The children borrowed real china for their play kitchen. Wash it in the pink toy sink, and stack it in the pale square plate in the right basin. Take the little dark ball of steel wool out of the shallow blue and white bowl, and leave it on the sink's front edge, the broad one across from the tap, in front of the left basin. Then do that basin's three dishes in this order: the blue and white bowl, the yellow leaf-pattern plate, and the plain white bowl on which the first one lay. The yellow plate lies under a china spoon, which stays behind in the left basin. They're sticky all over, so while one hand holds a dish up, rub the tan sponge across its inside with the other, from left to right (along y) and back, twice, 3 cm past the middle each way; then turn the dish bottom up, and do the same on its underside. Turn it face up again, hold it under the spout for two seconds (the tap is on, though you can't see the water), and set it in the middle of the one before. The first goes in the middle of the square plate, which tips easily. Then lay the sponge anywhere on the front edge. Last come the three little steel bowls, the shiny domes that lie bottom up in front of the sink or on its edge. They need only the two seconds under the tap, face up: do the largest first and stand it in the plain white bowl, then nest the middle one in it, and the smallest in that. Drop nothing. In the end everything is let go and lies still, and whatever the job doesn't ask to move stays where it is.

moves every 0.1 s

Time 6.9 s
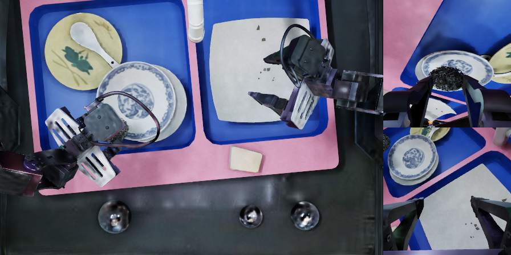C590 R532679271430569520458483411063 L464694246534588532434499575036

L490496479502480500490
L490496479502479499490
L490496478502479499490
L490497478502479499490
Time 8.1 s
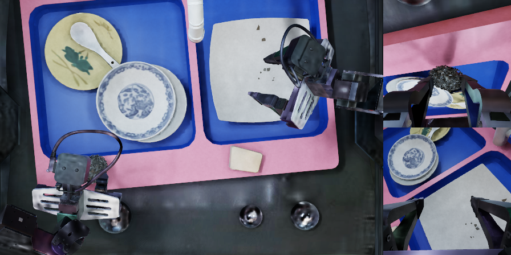C590 R532679271430569520458483411063 L454698226504588548401497514034

L499510497500498499490
L498506499
L497505500
L497506502
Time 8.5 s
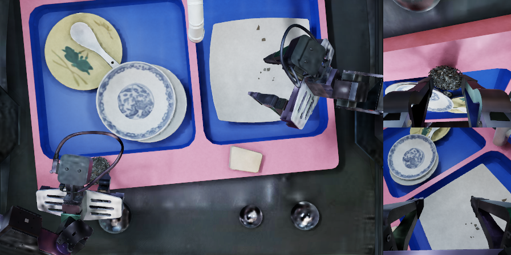C590 R532679271430569520458483411063 L455701225504588547401498512034

L497507502
L497507502
L497507502
L498504502
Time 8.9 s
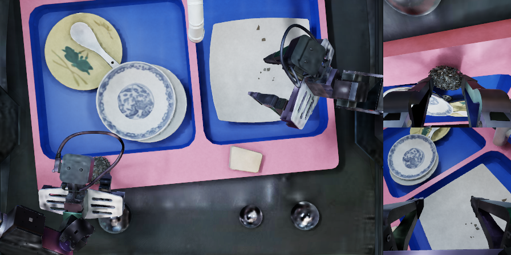C590 R532679271430569520458483411063 L455704225504588547401498512034

L498501502
L498499502
L498499502
L497498503
L498498502
